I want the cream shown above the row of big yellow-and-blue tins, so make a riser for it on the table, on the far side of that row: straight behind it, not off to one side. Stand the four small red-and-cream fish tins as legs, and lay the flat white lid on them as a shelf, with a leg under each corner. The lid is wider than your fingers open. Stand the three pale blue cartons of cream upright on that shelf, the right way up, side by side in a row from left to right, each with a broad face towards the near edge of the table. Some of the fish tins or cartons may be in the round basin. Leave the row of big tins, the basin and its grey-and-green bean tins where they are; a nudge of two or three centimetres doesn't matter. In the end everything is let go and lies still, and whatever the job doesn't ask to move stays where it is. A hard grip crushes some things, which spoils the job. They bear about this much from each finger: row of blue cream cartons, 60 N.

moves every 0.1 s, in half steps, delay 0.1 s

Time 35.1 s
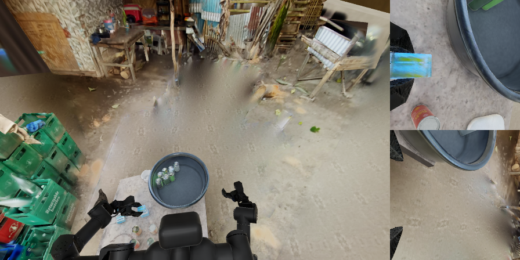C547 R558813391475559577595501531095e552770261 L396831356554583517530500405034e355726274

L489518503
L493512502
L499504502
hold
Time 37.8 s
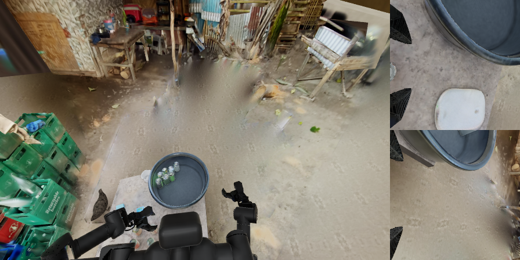C547 R558813391475559577595501531095e552770261 L429823333547586519535501406071e352719268

L595566422498500501506e539596476
L594568420496498501509
L591570423496498501506
L586570424496498501506
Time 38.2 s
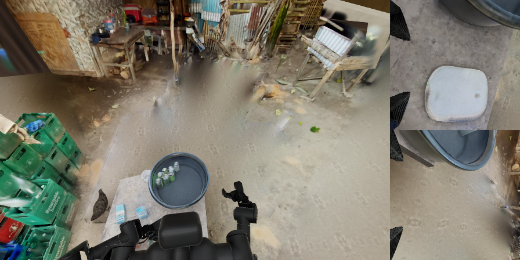C547 R558813391475559577595501531095e552770261 L444836321545587518535501407079e359735265

L575570425497498503500
L557556444
L540540460
L517520486
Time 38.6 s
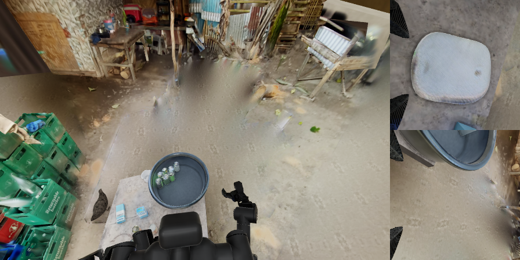C547 R558813391475559577595501531095e552770261 L460850307543588518537501407085e369749261

L508506494
hold
hold
L502522501500498500500
L502546501
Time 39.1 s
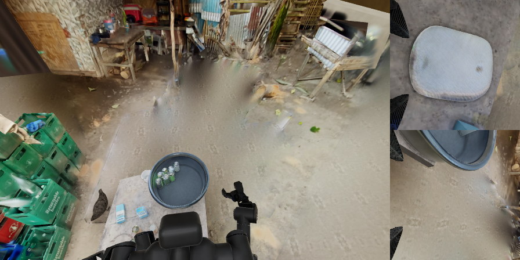C547 R558813391475559577595501531095e552770261 L461852306543588518537500407085e371751261

L503554497
L507550498
L517526512500502500500
L526508518500506500500
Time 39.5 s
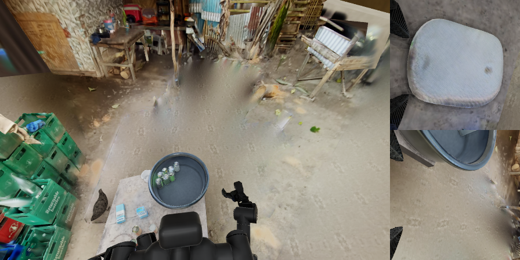C547 R558813391475559577595501531095e552770261 L462861306543588518537500407085e374755261

L537498536500516500500
L542500546500524500500
L554498563502532501500
L564498566502536501500
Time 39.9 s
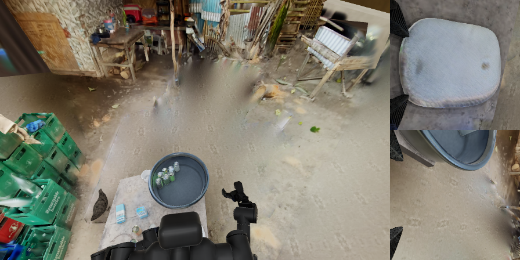C547 R558813391475559577595501531095e552770261 L470862312545589510524499403085e381759269

L563496559504532499500e550518568
L556498551504528499500e548512556
L541500529500520500500
L532498526502516501500
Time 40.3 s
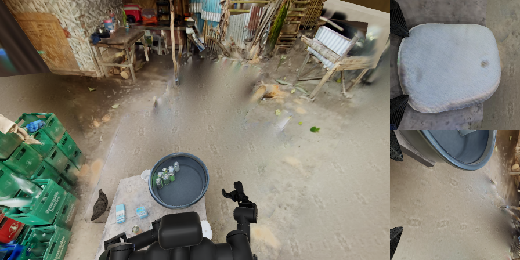C547 R558813391475559577595501531095e552770261 L482862321547588501502499400085e389762282

L514500515502508501500
L506498506
hold
hold
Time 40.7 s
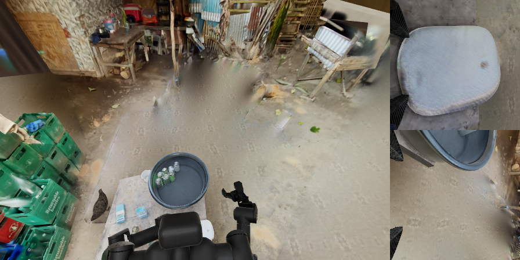C547 R558813391475559577595501531095e552770261 L485862323547588499497500400085e391762286

L478486504
L455474505
Re529492494 L414460513501504504500
Re538490491 L395448516503510505500
R497516476501496496500 L382444522505512506500
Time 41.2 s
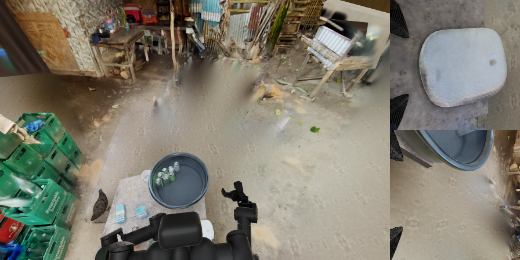C547 R558813391475559577595501530095e554770260 L474856323546589497494500400085e383756285

R483526461503494497500 L377446519504512507500
R473540444515478492500 L377448519504512507500
R472538441530464484500e568460422 L376448516504514507500e436432470
R479558425529460482500e582456437 L374450516503514509500e442432465
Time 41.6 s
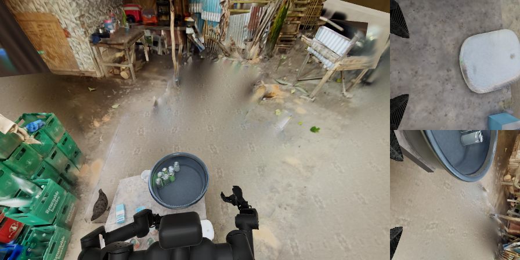C547 R554815385468551580590490542095e557768252 L450846326541591494484501401085e367742283

R484560422527456479500 L376454510503512509500
R486556429529458480493 L374454507504512507500
R490550436531460482493 L371452511503514509500
R494542446532462483488 L369454510503512509500
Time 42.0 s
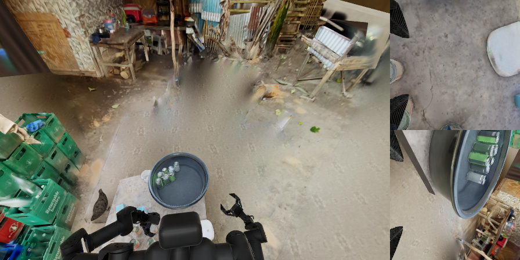C547 R547825370448538576567464565093e568762248 L425836327536593492473501404085e357728276

R499536456535462481491 L371454513505512510500
R502530461537462482489 L366456507503512509500
R507526469538464485493 L369456510503512509500
R511518478538464485490 L365456509503512509500
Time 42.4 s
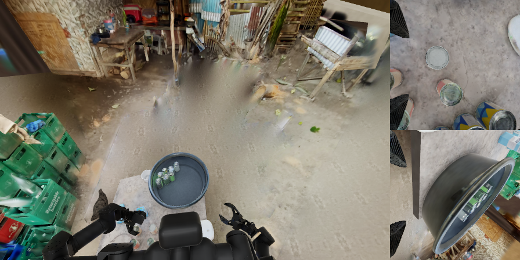C547 R540836355429531563537440571080e573762265 L400827327530595490463502407085e351714271

R509512471543458482493e521448682 L369456510503512509500
R508518448548446479490e491454667 L365458509503512509500
R512522428556436475493e471466642 L367456509503512509500
R515522419563428473490e470476606 L370458508503510509500
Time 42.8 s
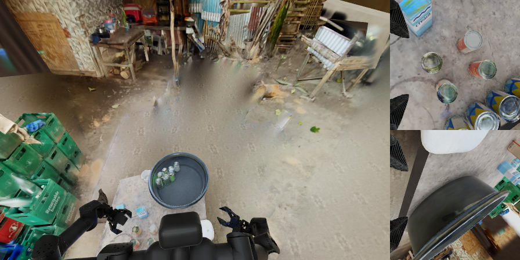C547 R535842352422528556521428566072e575759285 L378820328525596489454501411085e350707269

R513518410567418472493e486484560 L376462508503510509500
R505514408567416472490e510488514 L405472504504508507500
R496516417557426478493 L437480508503504505500
R496518430538450485494 L471490506
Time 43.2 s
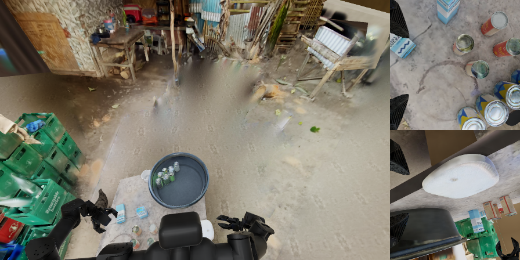C547 R534851338409531529481409536062e573757295 L354812328518598489447500415085e349705269

R493518441531462487500 L492496506
R495512455521476494500
R497506461510490501500
R502496480
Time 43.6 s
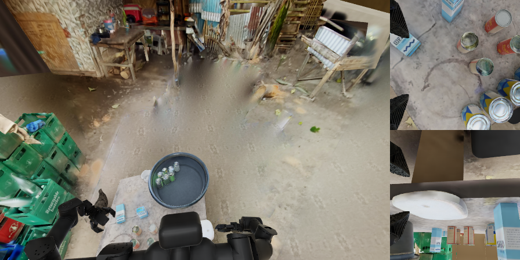C547 R531858325408539505461408503056e578757288 L351811328517598489447499415085e350706269

R504488493500504506500
R508486502498504506500
R508484502498504506500
R505482506500506506500
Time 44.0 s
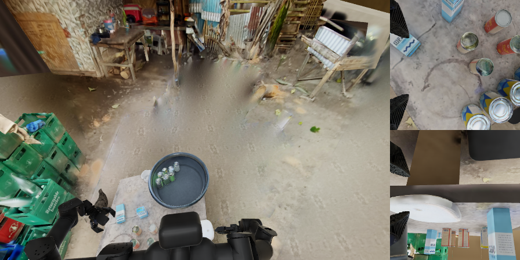C547 R530859322408540504460408502056e578757287 L351811328517598489447499415085e350706269

R506482508500506506500
R510492501
R504494501
R501494502
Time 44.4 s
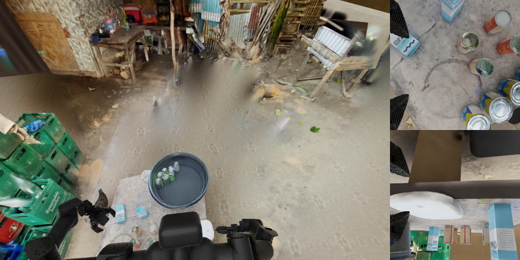C547 R531858323408538505462407503056e578757287 L351811328517598489447499415085e350706269

hold
hold
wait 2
R477504501500498500500
R451506502500496500500
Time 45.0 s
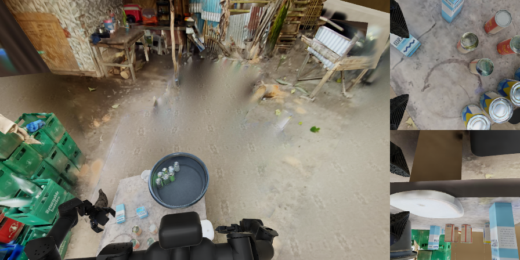C547 R531857323408538506462407503056e579757286 L351811328517598489447500415085e350706269

R436504503501496502492
R441504503501496502492
R465504500500496500460
R485500500499498502460
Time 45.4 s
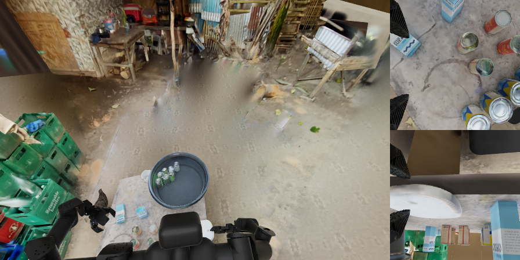C547 R522859323408538504462408501051e577758286 L351811328517598489447500415085e350706269

R498498501500500500460
R498502501501500498475
R500502500501500498475
R502504499500500500475
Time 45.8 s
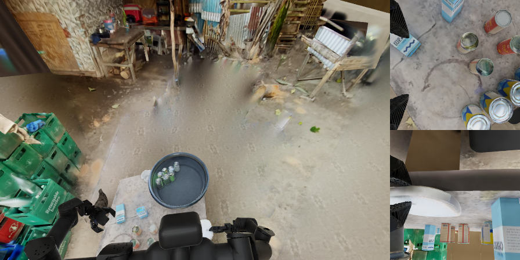C547 R519858324407537503463407501025e576758286 L351811328517598489447500415085e350706269

R502504499
hold
hold
hold
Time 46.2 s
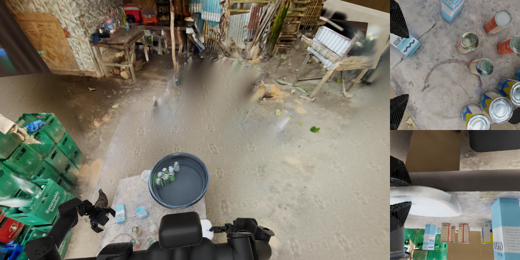C547 R520858324407537503463407501025e577758286 L351811328517598489447500415085e350706269

R496478499
R492454500
R492430498
R490422497499500502477
R459422491501500504479
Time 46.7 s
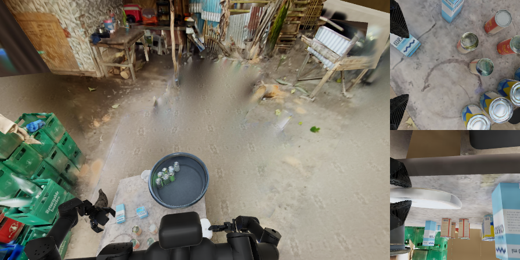C547 R517849324408538503462408502020e585753281 L351811328517598489447500415085e350706269

R427428486502500507482
R396432478500500513483
R385434479500502515484
R375436485502502515484
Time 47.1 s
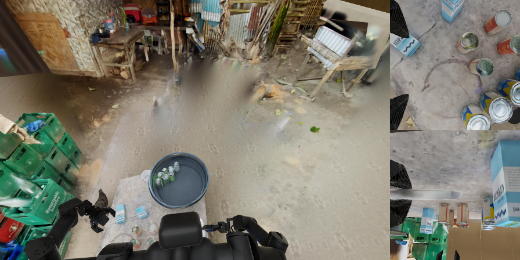C547 R502837322407536504464407501017e589750275 L351811328517598489447500415085e350706269

R371436485501502517490
R369440489501504517490
R368442493501504517490
R366444492501502517490
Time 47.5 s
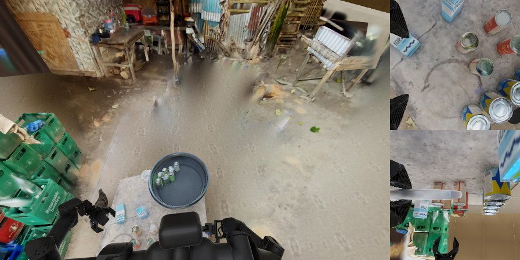C547 R481828320405530506470405501017e585755271 L351811328517598489447500415085e350706269

R364446494501502517490
R361452495501504517490
R360456499501504517490
R361472497499502516490
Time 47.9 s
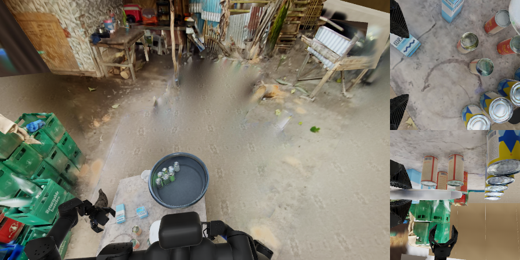C547 R452821318403521508479402501017e571764269 L351811328517598489447500415085e350706269

R362486499502502515490
R374512501502502515490
R385530500499502516490
R420538501499502510490e421510540
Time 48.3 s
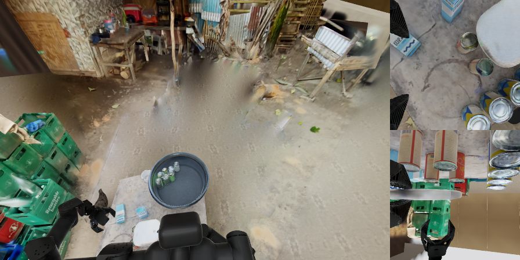C547 R427824317401513510487401500017e552770271 L351811328517598489447500415085e350706269

R449528501500502508490e445502537
R478514504
R491498503
R496486507
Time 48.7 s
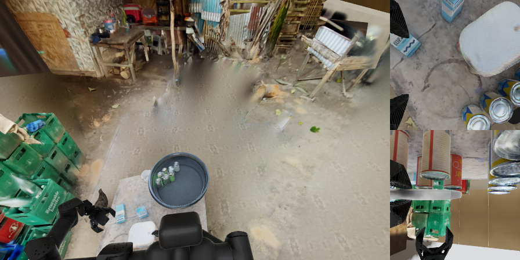C547 R418830316401511510489401501017e541771277 L351811328517598489447500415085e350706269

R496488505
R496488505
R496488505
R497490503
R499494502
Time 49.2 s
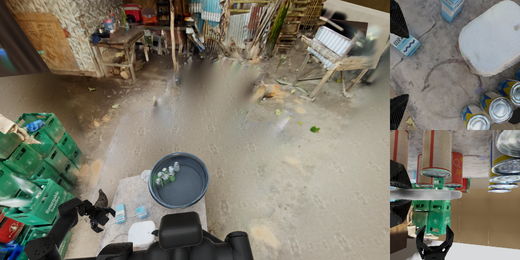C547 R418829317401509511491400501017e541771277 L351811328517598489447500415085e350706269

R499496502
hold
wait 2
R504508495500504500490
R506514487500506500490
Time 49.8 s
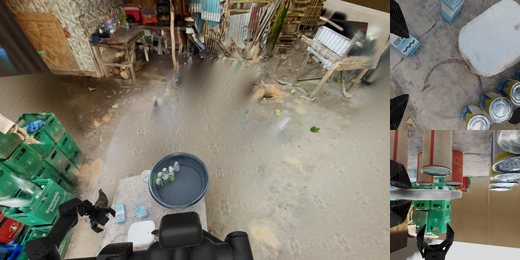C547 R418829317401509512491400500017e541771277 L351811328517598489447500415085e350706269

R505520483
R502520486
R500514494500500500514
R499508498e503498518
